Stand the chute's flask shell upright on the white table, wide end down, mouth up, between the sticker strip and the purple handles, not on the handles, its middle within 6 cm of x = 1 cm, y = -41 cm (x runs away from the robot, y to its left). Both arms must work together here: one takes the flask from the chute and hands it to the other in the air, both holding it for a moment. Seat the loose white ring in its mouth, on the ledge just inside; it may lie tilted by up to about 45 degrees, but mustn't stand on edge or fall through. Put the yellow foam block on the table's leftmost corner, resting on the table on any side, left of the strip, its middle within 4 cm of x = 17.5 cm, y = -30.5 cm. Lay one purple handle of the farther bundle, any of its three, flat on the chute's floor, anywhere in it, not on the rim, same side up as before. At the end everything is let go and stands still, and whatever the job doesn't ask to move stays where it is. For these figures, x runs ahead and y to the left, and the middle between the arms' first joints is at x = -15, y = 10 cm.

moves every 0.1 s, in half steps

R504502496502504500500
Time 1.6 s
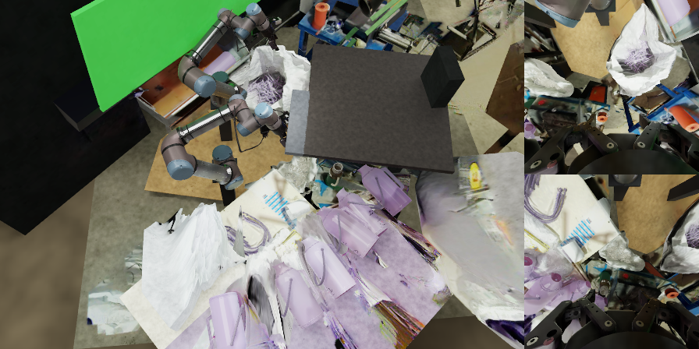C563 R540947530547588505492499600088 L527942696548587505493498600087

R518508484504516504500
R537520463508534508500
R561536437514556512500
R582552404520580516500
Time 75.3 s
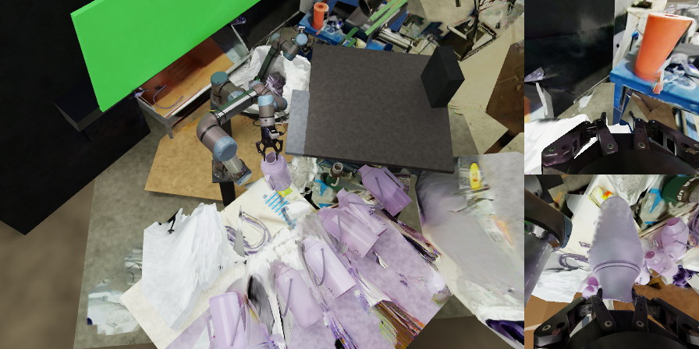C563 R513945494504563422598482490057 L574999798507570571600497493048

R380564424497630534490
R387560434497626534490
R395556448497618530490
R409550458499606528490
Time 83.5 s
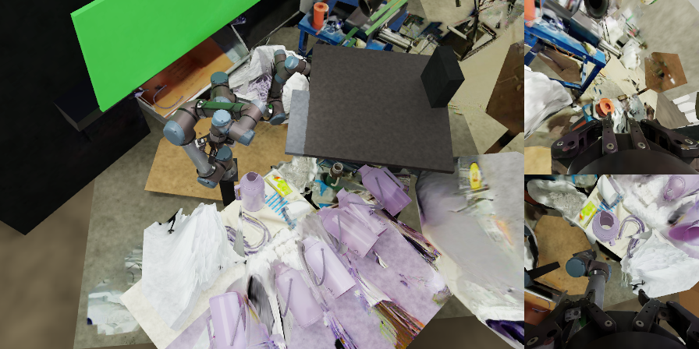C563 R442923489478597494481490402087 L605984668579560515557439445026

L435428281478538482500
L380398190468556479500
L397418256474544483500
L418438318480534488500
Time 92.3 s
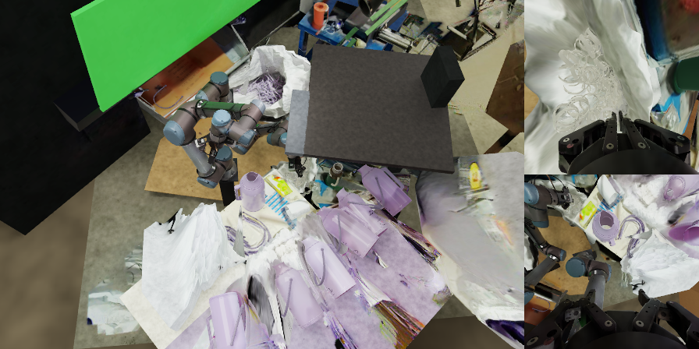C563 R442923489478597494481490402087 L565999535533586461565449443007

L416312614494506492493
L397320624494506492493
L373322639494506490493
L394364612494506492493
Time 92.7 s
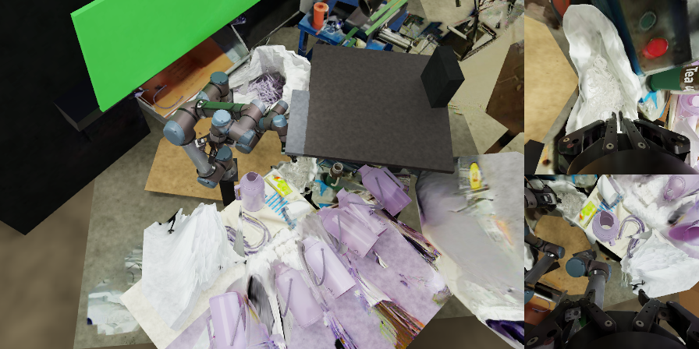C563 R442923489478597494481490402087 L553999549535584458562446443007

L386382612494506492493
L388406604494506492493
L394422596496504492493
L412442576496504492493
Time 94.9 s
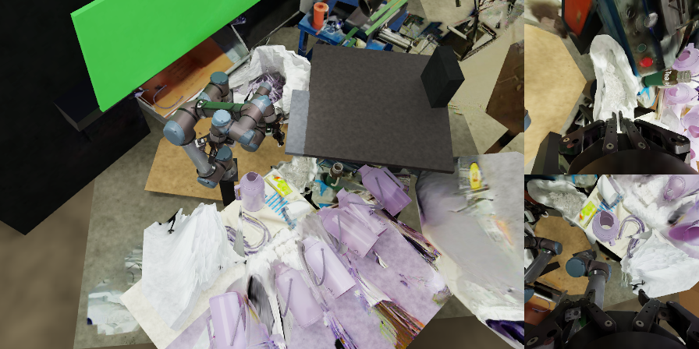C563 R442923489478597494481490402087 L534999567538581455557441443007

L513486470502506504493
L519474448502508506493
L526460425504512510493
L530448403504516512493
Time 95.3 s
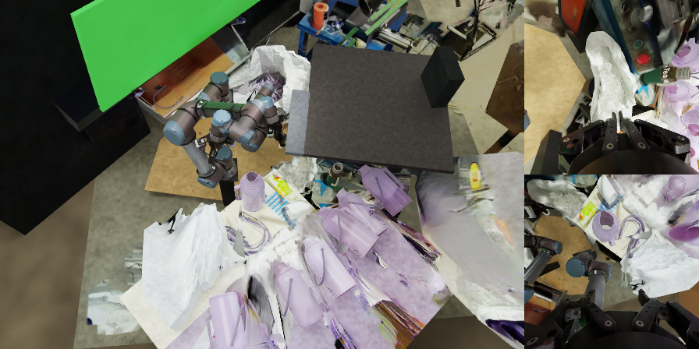C563 R442923489478597494481490402087 L537999562535582455557443440007

L532436383506518514493
L529422367506522516493
L523412351508524518493
L513400340508526520493
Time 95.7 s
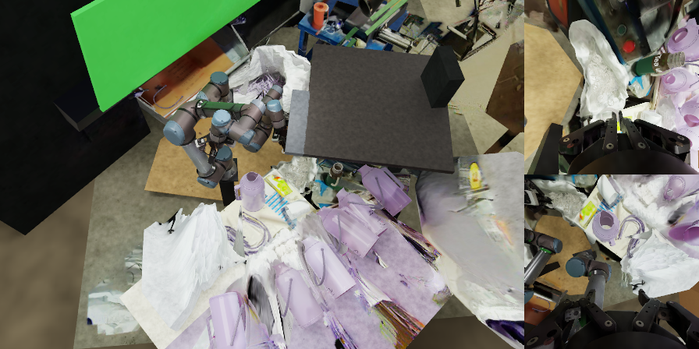C563 R442923489478597494481490402087 L540999547525585454555449434007

L501390332510528522493
L484382326512530522493
L468376327512532522493
L450372329512532524493
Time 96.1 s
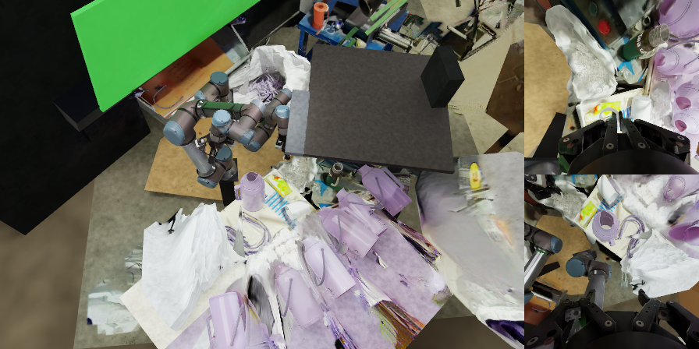C563 R442923489478597494481490402087 L540997529514589456552456427007

L433368335512532524493
L415368346514532524493
L399370358514532522493
L385374372514530522493
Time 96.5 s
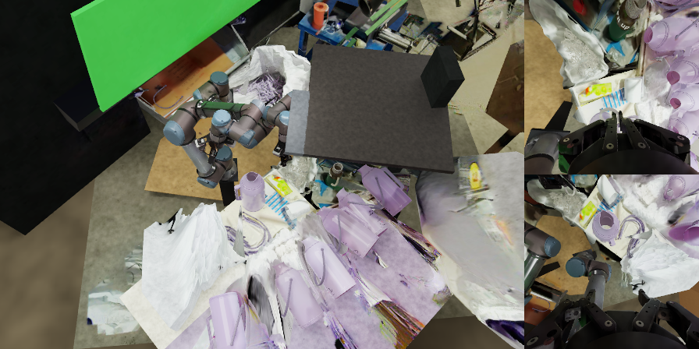C563 R442923489478597494481490402087 L531980507497592461544466417007

L376378389514530522493
L370386407514528520493
L368394423512526518493
L369404439512524516493
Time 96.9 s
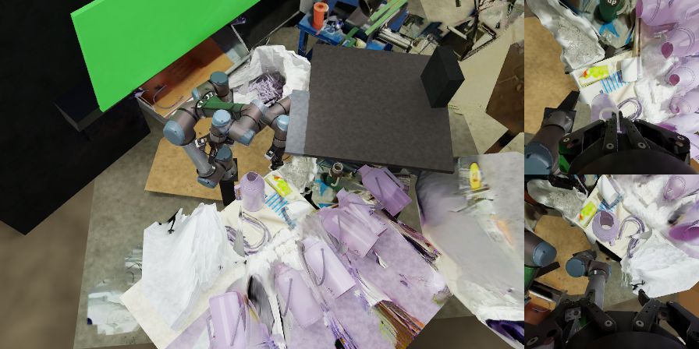C563 R442923489478597494481490402087 L516966495485593468536475410007

L375414453510522516493
L385426464510520514493
L399440474508516512493
L418452482506512508493
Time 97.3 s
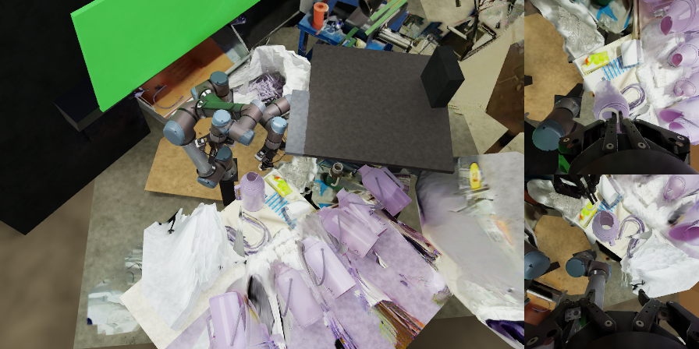C563 R442923489478597494481490402087 L503957490477594473530481407007

L440466489504510506493
L460478493504506504493
L476488496
L488494498
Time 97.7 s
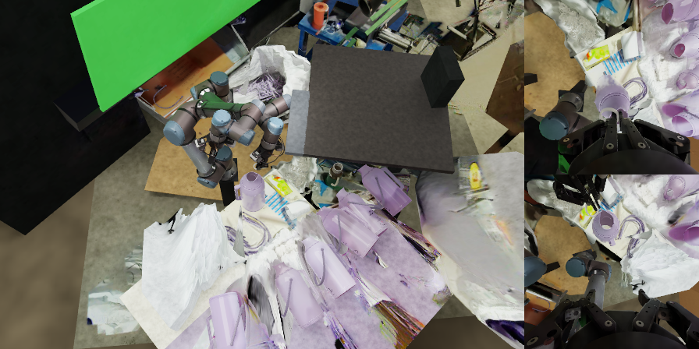C563 R442923489478597494481490402087 L497954489474594476528483405007

L494496498
L496498498
hold
hold
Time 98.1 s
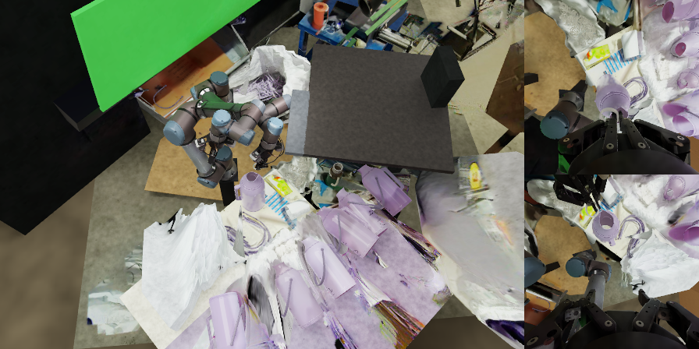C563 R442923489478597494481490402087 L496954489474594476528484405007

hold
L486510478498502502493
L459530443496508504493
L444542423496510506493
L451540433496510506493
L463532451498508504493
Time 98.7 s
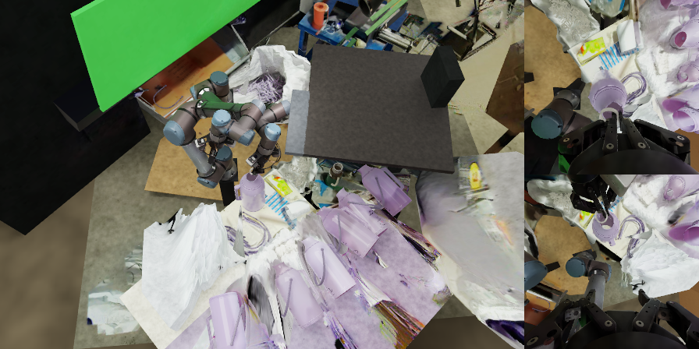C563 R442923489478597494481490402087 L491957482471593476525483405007

L479520472
L490512486
L496508492
L498504496
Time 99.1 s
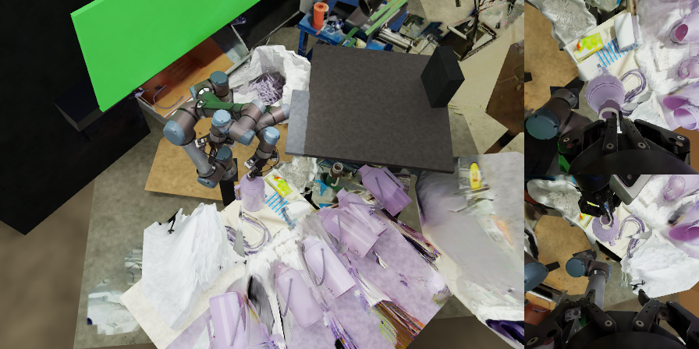C563 R442923489478597494481490402087 L489959480470592476523482404007

hold
hold
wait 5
L500506500
L500520500
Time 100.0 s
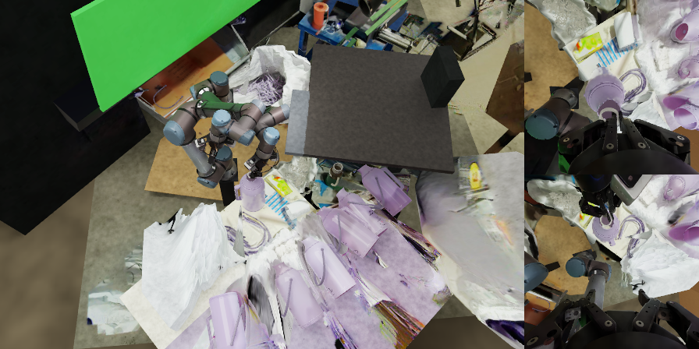C563 R442923489478597494481490402087 L489959479470592476523482404007

L500526500
L502530500
L502524500
L500516500
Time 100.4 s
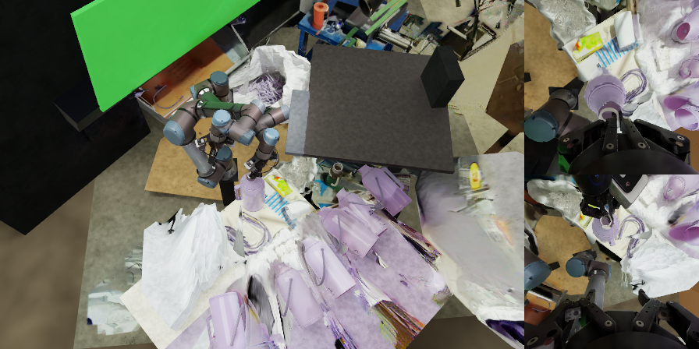C563 R442923489478597494481490402087 L489961479470592476523482404007

L500510500
L500508500
L502506500
L502506500
L502506500
L502506500
L502506500
L502506498
L502506498
L500506498
L500504498
L500504500
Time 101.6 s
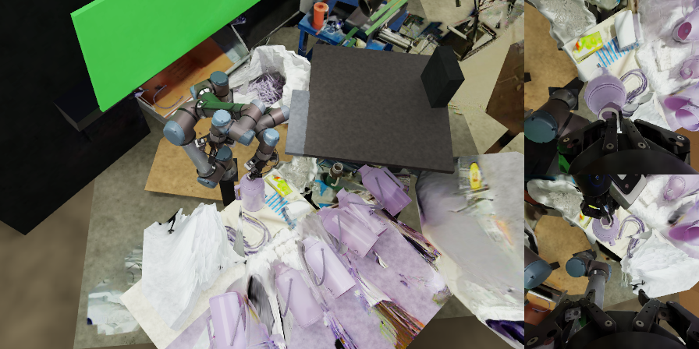C563 R442923489478597494481490402087 L489962479470592476523482404007

hold
hold
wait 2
L500502500500500500514
L500500498500500500511
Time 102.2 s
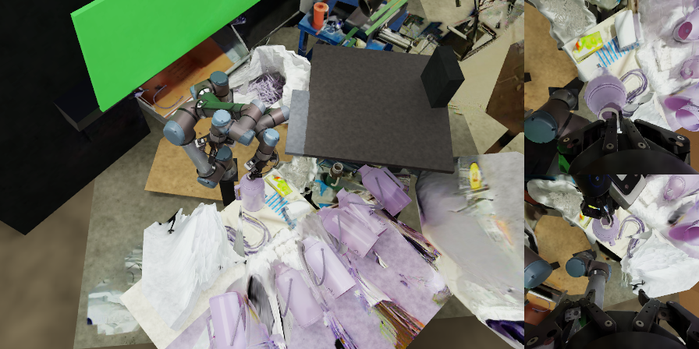C563 R442923489478597494481490402087 L489962480470592476523482404007

L500500498500500500511
L500500498500500500511
hold
hold
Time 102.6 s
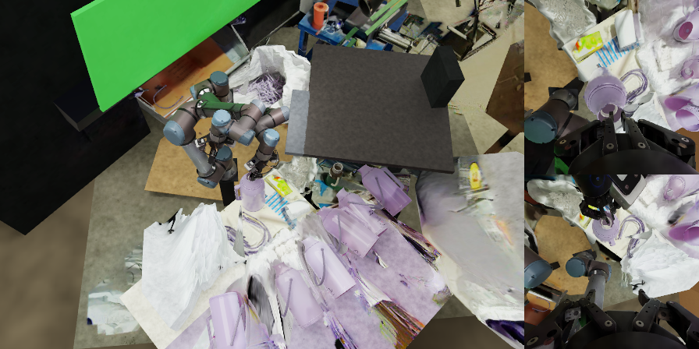C563 R442923489478597494481490402087 L489962479470592476523483404018

hold
hold
L500496502
L500496502
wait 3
L514480520
L539446557
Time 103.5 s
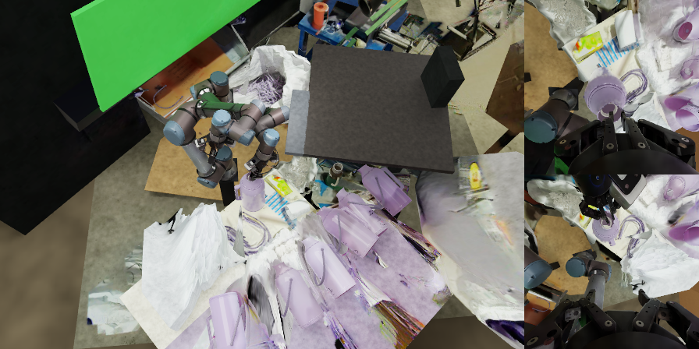C563 R442923489478597494481490402087 L490961480470592476523482404018

L550430577
L545438567
L531456549
L519476528
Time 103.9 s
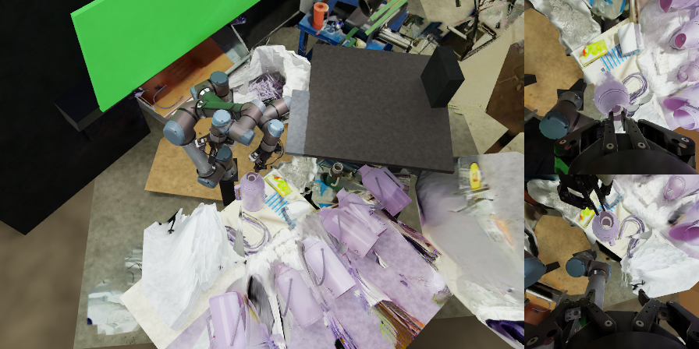C563 R442923489478597494481490402087 L495955487470592476523482404018

L508488514
L504496506
L502498504
hold
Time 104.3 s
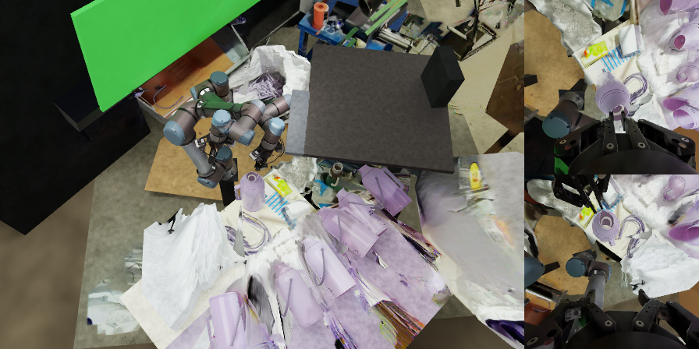C563 R442923489478597494481490402087 L496953489470592476523482404018

hold
hold
hold
hold
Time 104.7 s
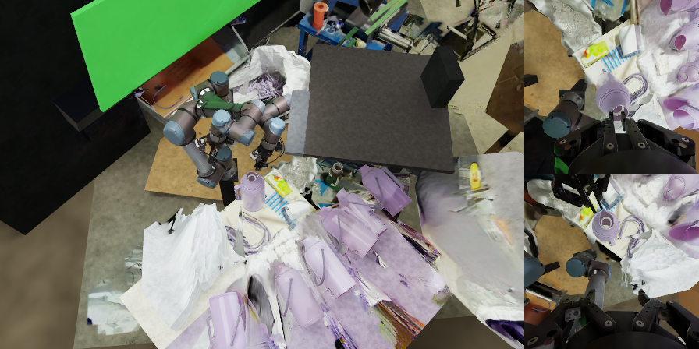C563 R442923489478597494481490402087 L496953489470592476523483404018

hold
hold
hold
hold
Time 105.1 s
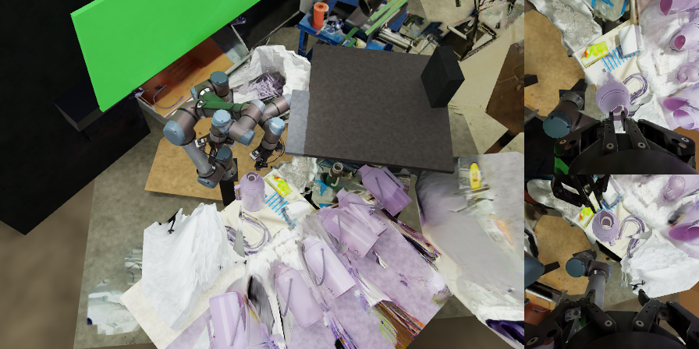C563 R442923489478597494481490402087 L496953489470592476523482404018

hold
hold
hold
hold
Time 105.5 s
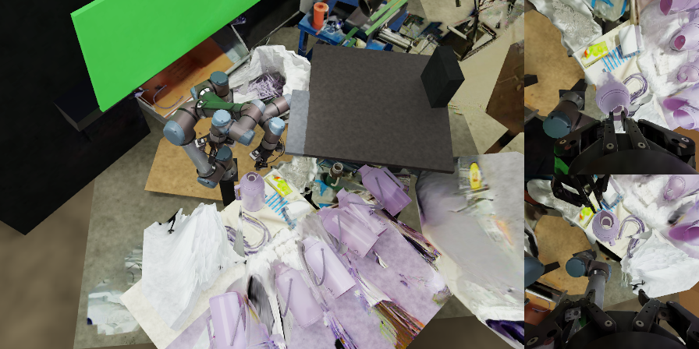C563 R442923489478597494481490402087 L496953489470592476523482404018

done
